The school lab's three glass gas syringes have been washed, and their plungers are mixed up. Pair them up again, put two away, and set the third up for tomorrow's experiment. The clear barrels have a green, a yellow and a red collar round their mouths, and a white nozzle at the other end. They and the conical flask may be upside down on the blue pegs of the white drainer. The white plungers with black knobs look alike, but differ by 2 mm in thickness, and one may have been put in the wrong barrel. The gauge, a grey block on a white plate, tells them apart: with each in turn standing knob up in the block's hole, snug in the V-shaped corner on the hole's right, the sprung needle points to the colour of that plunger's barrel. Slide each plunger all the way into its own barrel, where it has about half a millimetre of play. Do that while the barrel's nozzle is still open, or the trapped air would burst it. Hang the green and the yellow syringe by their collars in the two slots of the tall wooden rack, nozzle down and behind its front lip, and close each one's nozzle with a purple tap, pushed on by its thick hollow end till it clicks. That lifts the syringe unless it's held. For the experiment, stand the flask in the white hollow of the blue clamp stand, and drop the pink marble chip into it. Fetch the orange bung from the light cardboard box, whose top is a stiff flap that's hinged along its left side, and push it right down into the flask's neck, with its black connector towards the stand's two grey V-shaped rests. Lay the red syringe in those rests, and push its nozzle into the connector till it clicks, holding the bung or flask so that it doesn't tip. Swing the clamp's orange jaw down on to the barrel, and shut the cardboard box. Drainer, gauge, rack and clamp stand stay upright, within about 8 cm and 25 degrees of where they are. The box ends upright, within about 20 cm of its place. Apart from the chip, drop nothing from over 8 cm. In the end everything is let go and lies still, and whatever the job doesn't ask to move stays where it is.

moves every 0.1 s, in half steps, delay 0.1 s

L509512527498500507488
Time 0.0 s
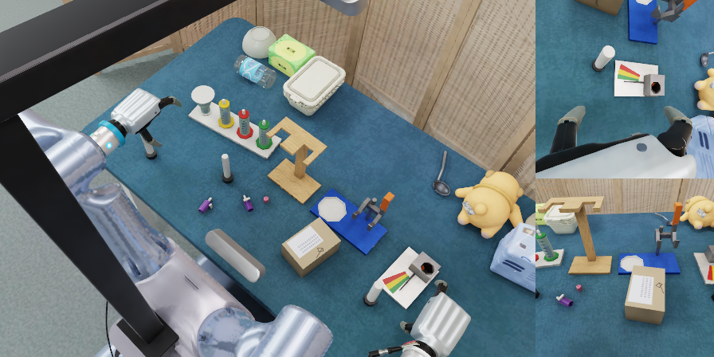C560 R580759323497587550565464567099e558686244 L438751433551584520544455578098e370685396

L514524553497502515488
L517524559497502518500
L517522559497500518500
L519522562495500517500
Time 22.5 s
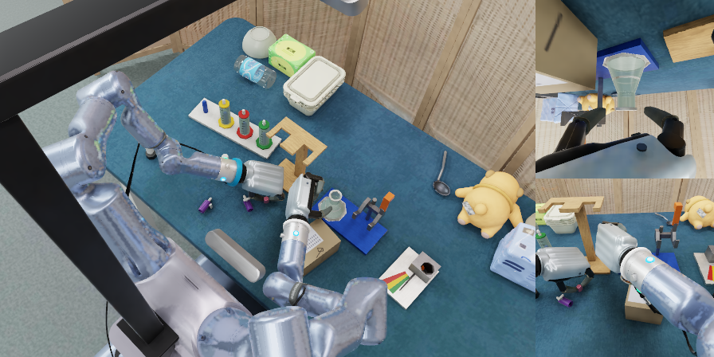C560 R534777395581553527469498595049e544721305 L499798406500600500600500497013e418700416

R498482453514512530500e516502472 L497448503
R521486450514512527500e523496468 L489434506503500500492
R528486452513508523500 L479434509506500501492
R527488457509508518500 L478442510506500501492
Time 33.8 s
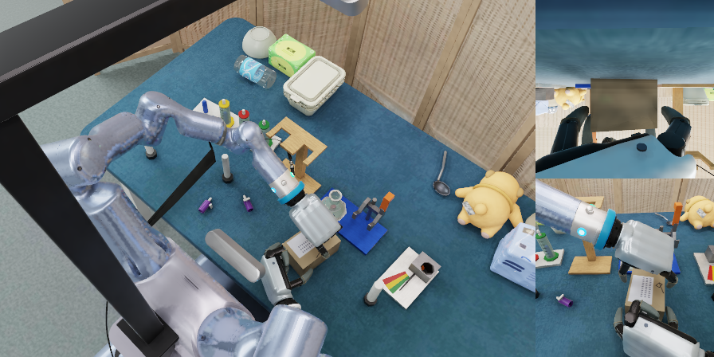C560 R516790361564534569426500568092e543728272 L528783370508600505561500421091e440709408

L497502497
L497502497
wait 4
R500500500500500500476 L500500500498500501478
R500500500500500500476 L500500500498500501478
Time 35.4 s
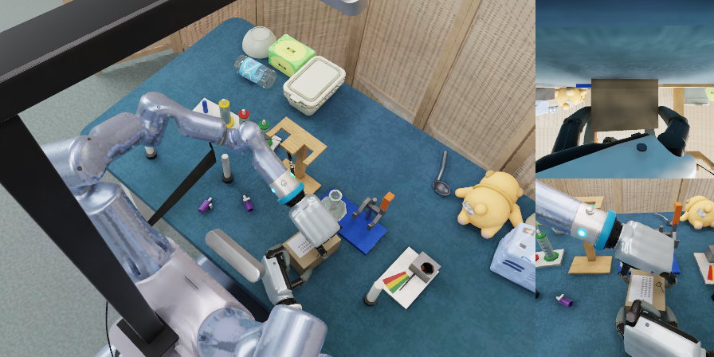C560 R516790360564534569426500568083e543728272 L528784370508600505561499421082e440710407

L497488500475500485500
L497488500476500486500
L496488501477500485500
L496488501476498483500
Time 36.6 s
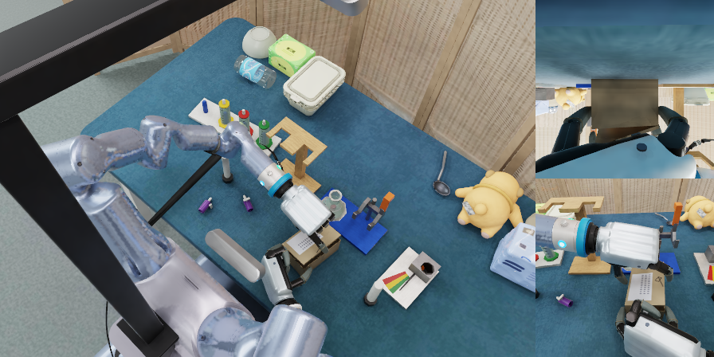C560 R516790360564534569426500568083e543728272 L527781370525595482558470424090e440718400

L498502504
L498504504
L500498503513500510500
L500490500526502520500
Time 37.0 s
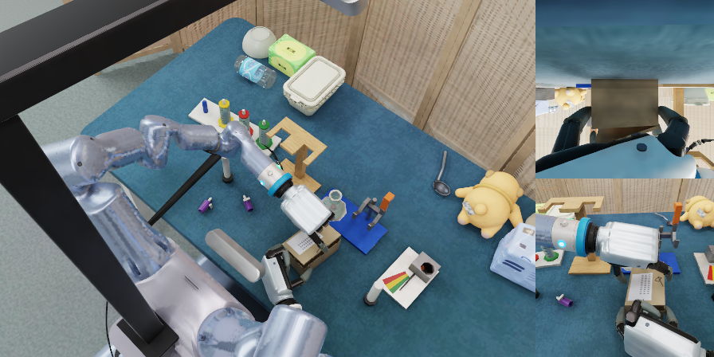C560 R516790360564534569426500568083e543728272 L527781370523596483559473424091e440717401

L501488504534502519500
L502492512535500521500
L503492507535500521500
L506490508534500519500
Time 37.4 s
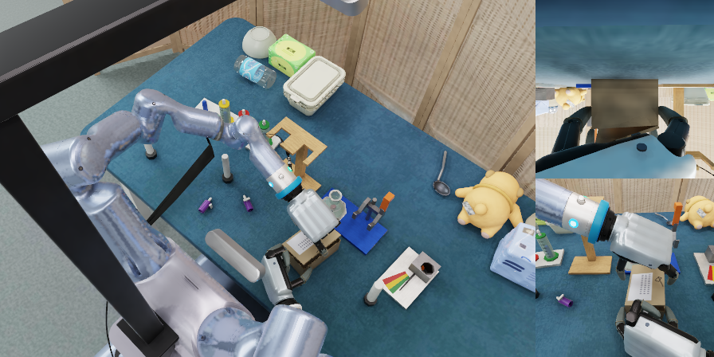C560 R516790360564534569426500568083e543728272 L527779370506600503561499421091e440706409

L505490506534502519500
L505490506535504521500
L507488505535504521500
L508486504534504519500
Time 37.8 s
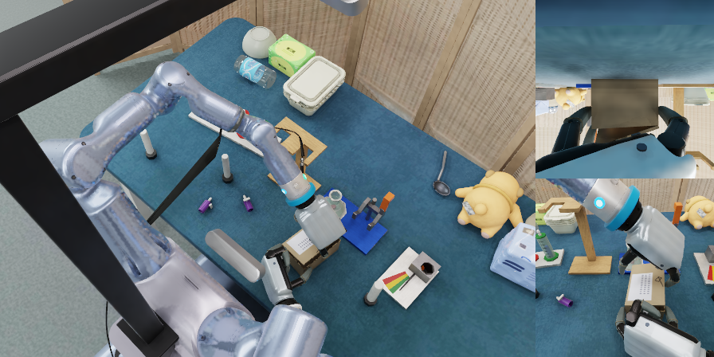C560 R516790360564534569426500568083e543728272 L526778370488596525559527424091e453687410

L503478507527504514500
L499470511520504509500
L491460520511502504500
L486454524
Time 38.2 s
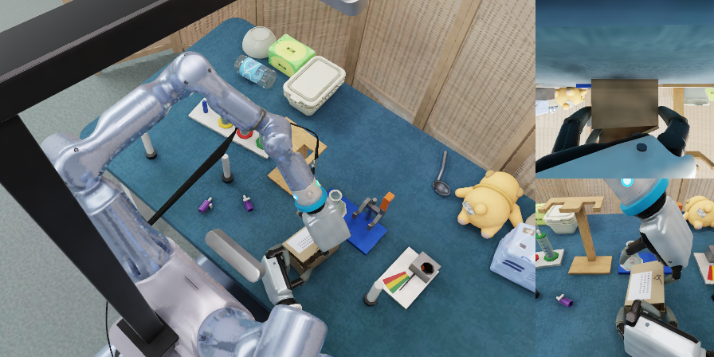C560 R516790360564534569426500568083e543728272 L526773372479589540555545429091e463672403

L480454529
L477458529
L474474531488500492500
L477486529479500484500
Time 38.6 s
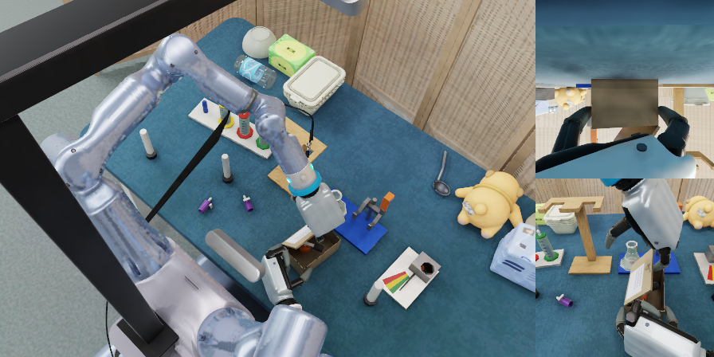C560 R516790360564534569426500568083e543728272 L523764377482590541554544428091e457666407

L479498522482496491500
L484500513482496491500
L487502513479498486500
L483506511478498489500
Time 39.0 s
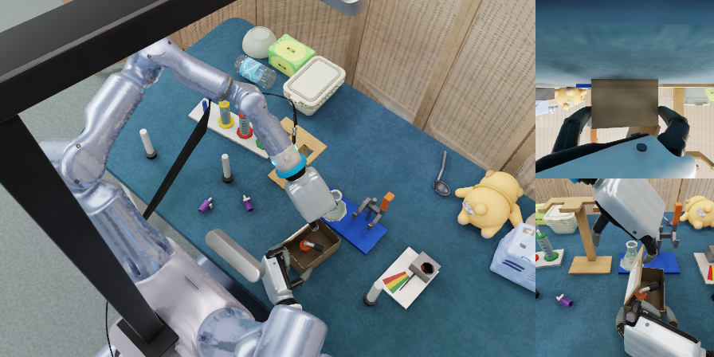C560 R516790360564534569426500568083e543728272 L520763382491595529558529424091e444674416

L490504503486498496500
L493504501488498494500
L494502502487500490500
L489506506485498491500
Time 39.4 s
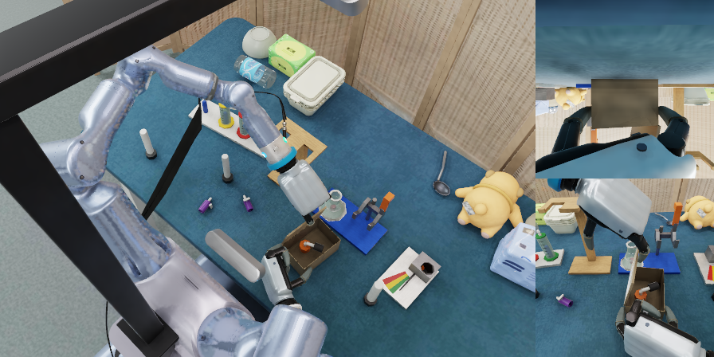C560 R516790360564534569426500568083e543728272 L518764384497598520560518422091e435683418

L491504505485498491500
L491504505487500493500
L494502499492500496500
L499500496
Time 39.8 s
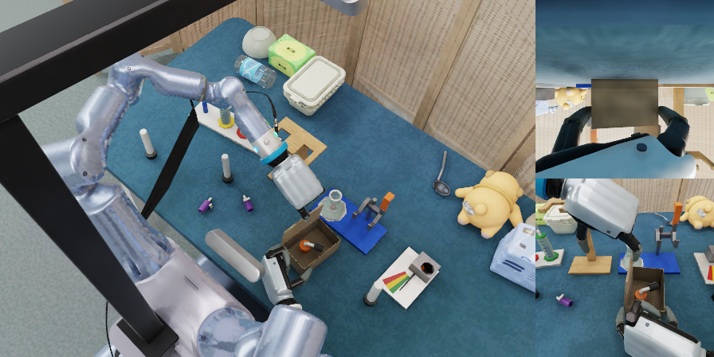C560 R516790360564534569426500568083e543728272 L516765386503599512561508421091e430690419

L501498494
L502498496
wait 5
L494508505500500500460
L489514512500500500460
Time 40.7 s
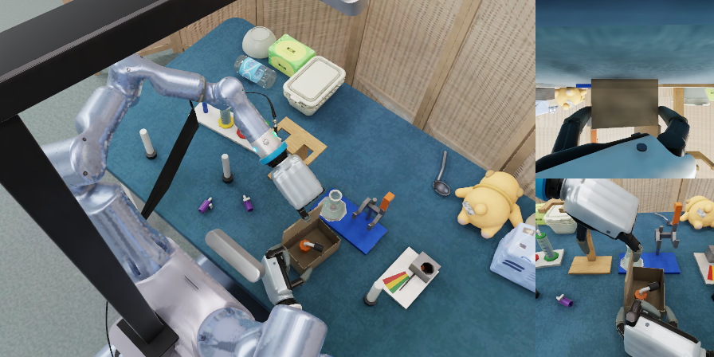C560 R516790360564534569426500568083e543728272 L516765386503599511561507421083e429691418

L487518516498500501470
L487518516500500500488
L492510509
L492510506
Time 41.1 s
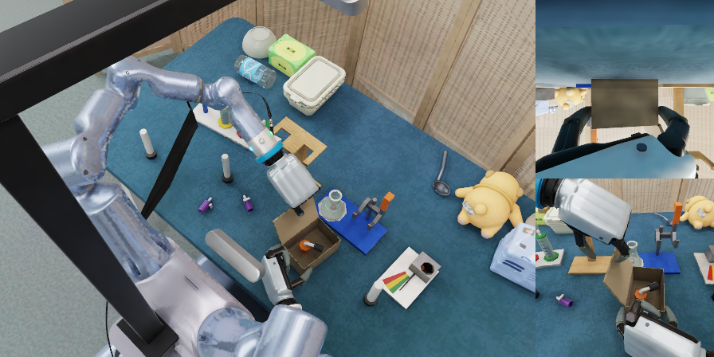C560 R516790360564534569426500568083e543728272 L514768388503599511561507421043e428693418

L492512509
L490512510
L495506507
L495506507
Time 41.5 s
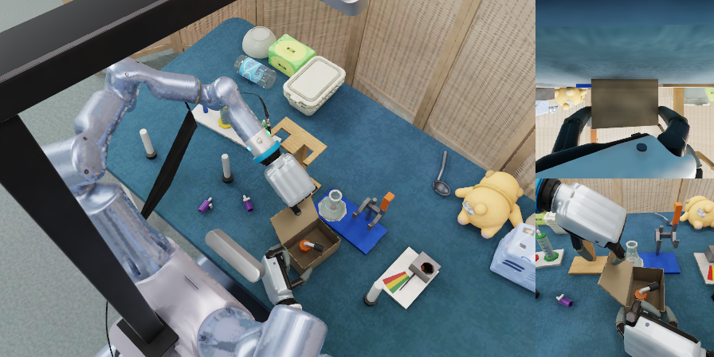C560 R516790360564534569426500568083e543728272 L512769390503599511561507421043e427694418

L493510508
L492512509
L492510506
L495506504
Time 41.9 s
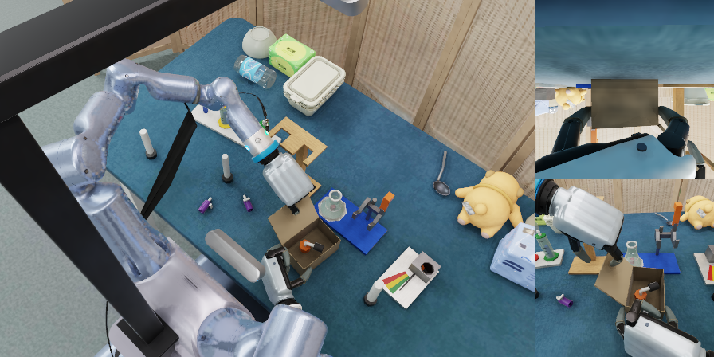C560 R516790360564534569426500568083e543728272 L512771391503599511561507421043e426695418

L497502503
hold
hold
R500500500500500500522 L499474496500498500500
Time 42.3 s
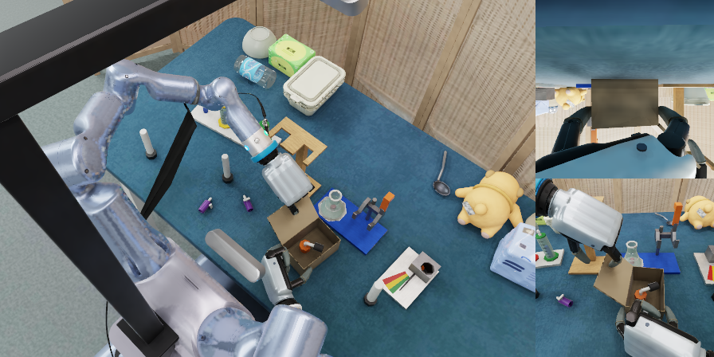C560 R516790360564534569426500568083e543728272 L511771391503599511561506421043e425695418

R500500500500500500522 L500446490499496498500
R476492483500500500509 L481458502494486489500
R454484465 L459482513490474485500
R462492472 L464500513492480491500
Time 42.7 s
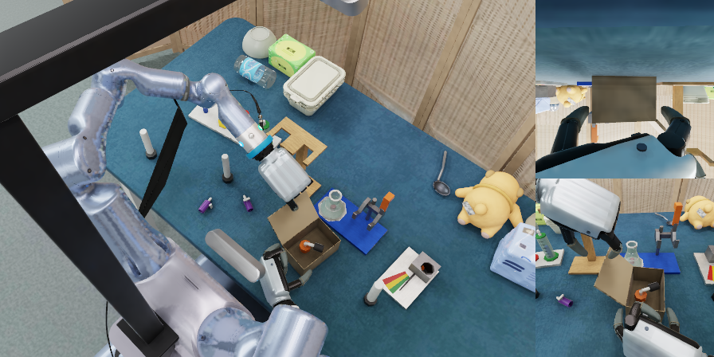C560 R513788358564533569427500568091e543728270 L509764390507599507566500425043e418693418

R487492484493508513500 L460500517492480491500
R500486490488516523500 L444500522489474486500
R502488493489512519500 L450506517491480492500
R508488494490512516500 L453504518489482493500
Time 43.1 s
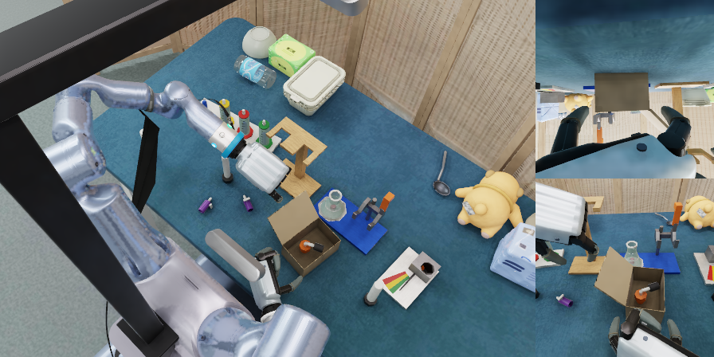C560 R510786355564543564431496572091e543726265 L499764393515599503576491436043e399699413

R512482493486514521500 L442502521487478487500
R512482496489512519500 L445508521488478492500
R517484496488514517500 L448504522488478492500
R519480498484516521500 L444500530487476487500
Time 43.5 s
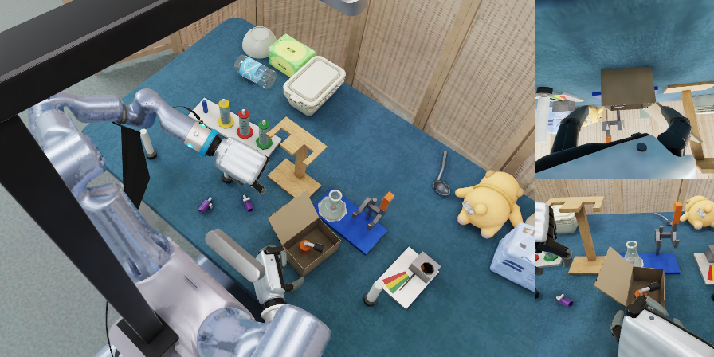C560 R511782354562556554438493578091e545723260 L489765398521598499584481449043e386703404

R514480499488514517500 L453504525488480492500
R518480501488514520500 L455502526488478492500
R523478502483518524500 L447498533488472489500
R520480502488514517500 L459502526491478495500
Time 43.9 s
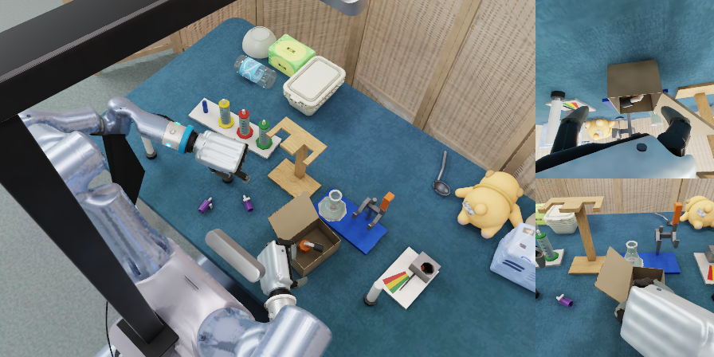C560 R515778354559570541448494585091e546720256 L478765404529595495589471465043e377707394

R518484503488514520500 L466498525489478493500
R526480507483518524500 L456494535487472490500
R530476515481522528500 L449494541485466491500
R525482515480522529500 L456490538487464490500
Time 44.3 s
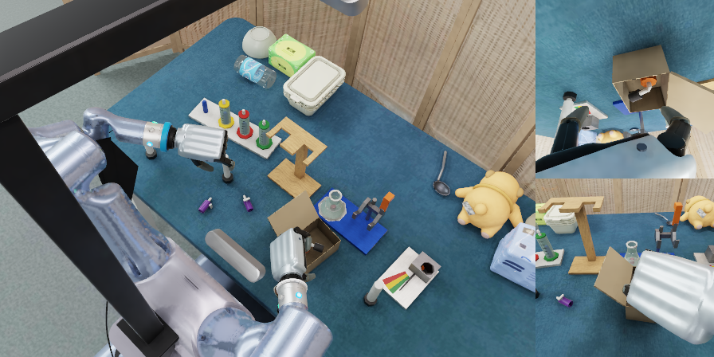C560 R520773356552581526460496592091e548717254 L469765411536593494592464485043e372709384

R524484517480524529500 L461488537487464490500
R525486518480524526500 L461486537488464492500
R525492521480524524500 L462484536488464492500
R525496521479524522500 L464486535488464492500
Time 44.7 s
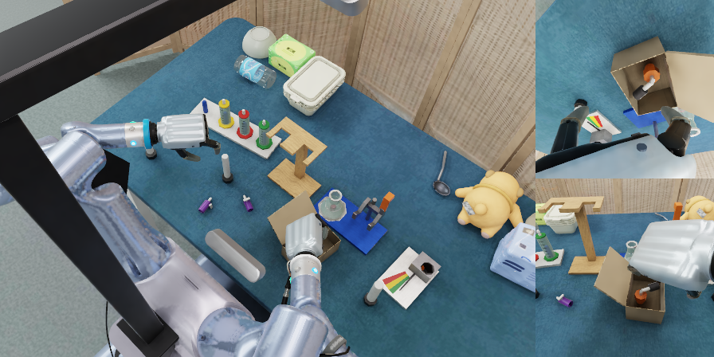C560 R526771359537593505476504597092e555714265 L461762419543590496590458512043e367710372

R520500522479524522500 L464486532489462493500
R517500525479524522500 L465484530489462493500
R515506521481526521500 L464482529489462493500
R514510520481526521500 L463482527491462495500
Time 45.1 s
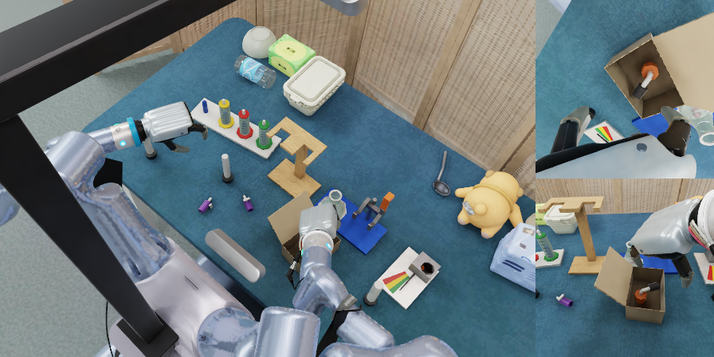C560 R530771364520597485492517598092e560710281 L454759425548588501581455538043e366710359

R507516518481526521500 L462482523492462493500
R504516517481528521500 L462482520492462493500
R499510508489516512500 L479490512495478497500
R498516504493510508500 L480492511496482498500
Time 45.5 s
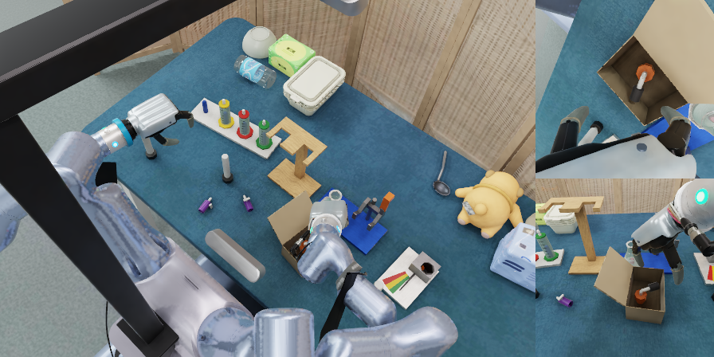C560 R532774367503596471507529595092e560708291 L447755430551586509566455559043e367711346

R496526501492510509500 L476488512496478495500
R497526503493510508500 L475488510496476495500
R495514504497504505500 L487494506497486497500
R497504503 L488496504499488498500
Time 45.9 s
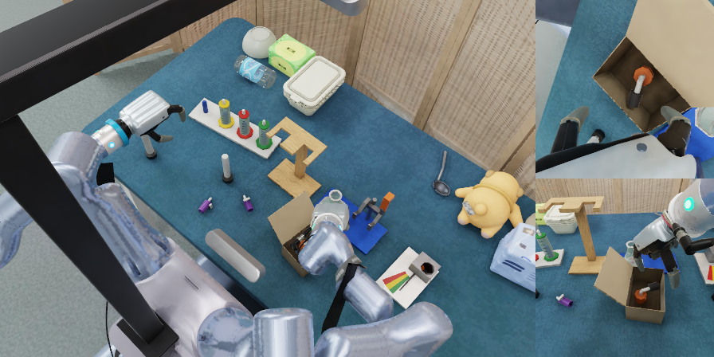C560 R532778367496594466512534593092e559709293 L443753431551585514556455569043e369711339

R497500503 L487494506497488500500
L487494503496488498500
L487494503497488497500
L488496504497488497500
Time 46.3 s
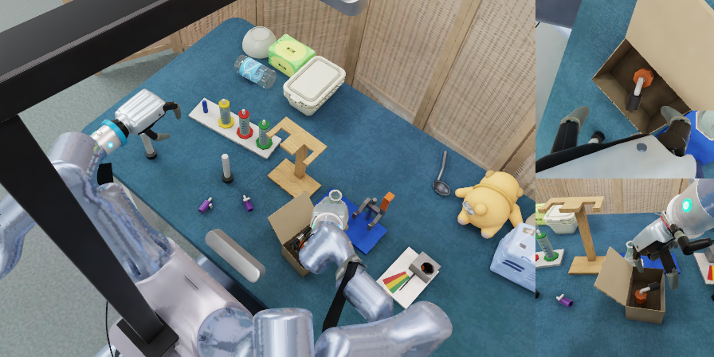C560 R531779367496594466512535593092e559709293 L440751432551584517550455574043e371712335

L490496503499490498500
L491496502499492498500
hold
hold
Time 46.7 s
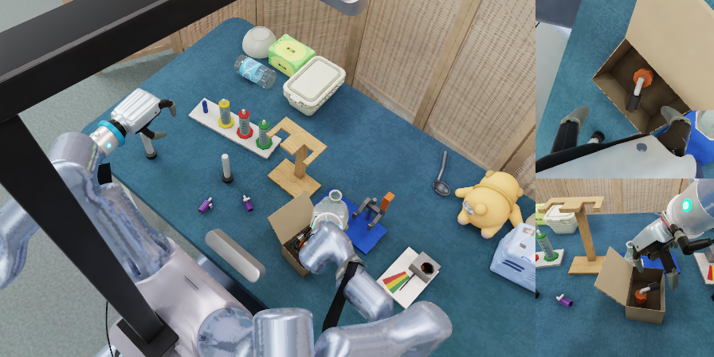C560 R531779367496594466512535593092e559709293 L438751433551584520545455577043e373712331

hold
hold
R500500500500500500460
R500500500500500500460
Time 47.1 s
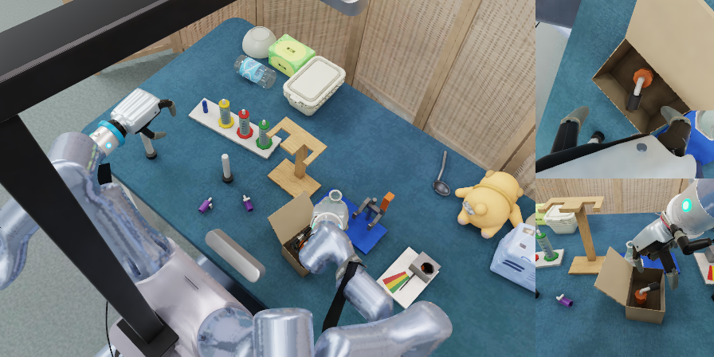C560 R531779367496594466512535593083e559709294 L438751433551584520544455578043e374712331

R500500500500500500460
R500500500500500500474
R500500500500500500490
hold
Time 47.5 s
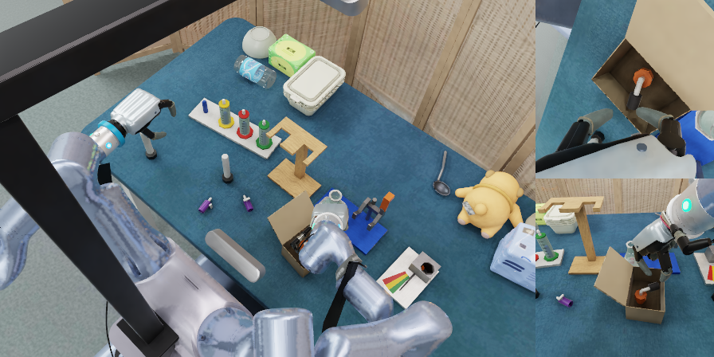C560 R531779367496594466512535593029e559709293 L438751433551584519544455578043e374712331

hold
hold
R500516500
R500530500500498500500
R499526496
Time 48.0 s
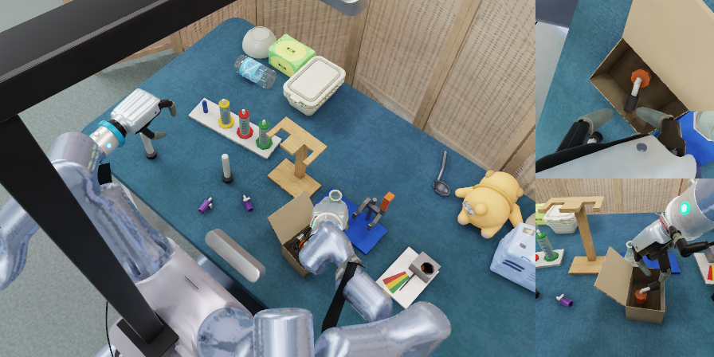C560 R531780368496594466511534593029e558710293 L438751433551584519544455578043e374712331

R499520498
R500520500
R500520497
R500518497
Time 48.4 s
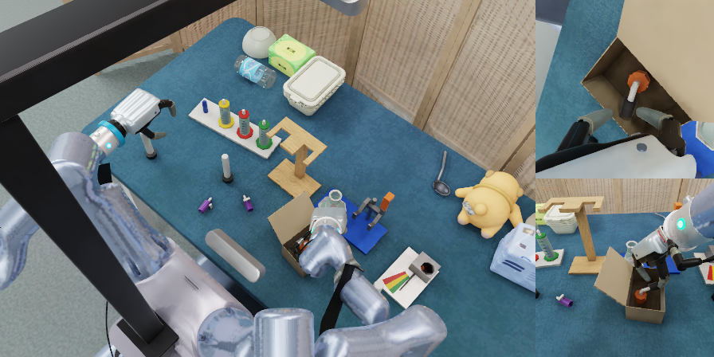C560 R531785368496594466511534593029e557712292 L438751433551584519544455578042e374712331

R499512498
R499514498
R499518496
R500500500500500500500
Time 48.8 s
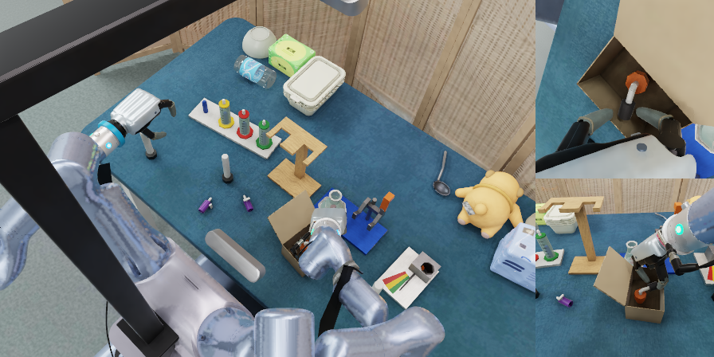C560 R531786368496594467510534594029e556713292 L438751433551584519544455578042e374712331

R500500500
R502492499
R502492499
R502494499
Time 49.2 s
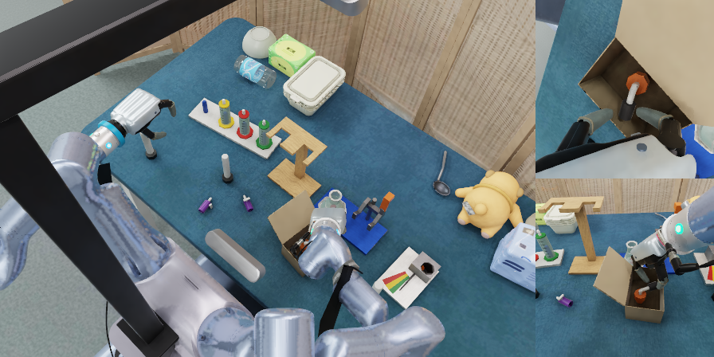C560 R531785368497594467510534594029e557713292 L438751433551584519544455578042e374712331

hold
hold
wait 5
R500506500
R500512500
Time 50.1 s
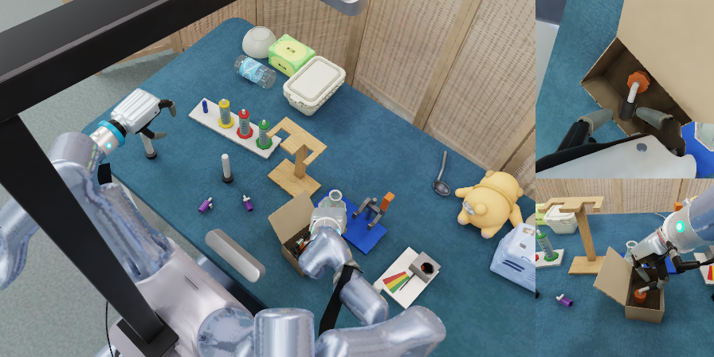C560 R531785368497594467511534594029e557712292 L438751433551584519544455578042e374712331

R499514498
R497510500
R497506500
R496506498
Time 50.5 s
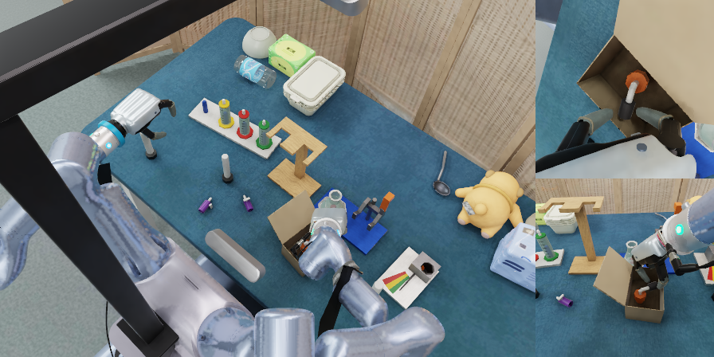C560 R532786368497594467511533594029e557713292 L438751433551584519544455578042e374712331

R496506498
R496506498
R497506497
R497506497
R497506497
R497506497
R497506497
R497506497
R497506497
R497506497
R497496497
R497486497
R497486500493510498500
R498492504488520494500
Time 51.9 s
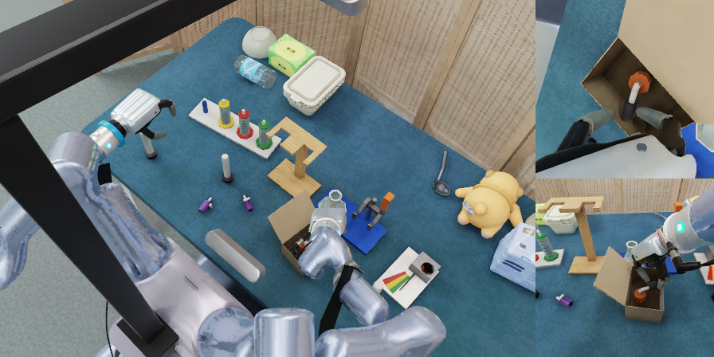C560 R532785368496594466512534593029e556713294 L438751433551584519544455578042e374712331

R493498503485524491500
R491500502485526491500
R493508501491514495500
R494514499
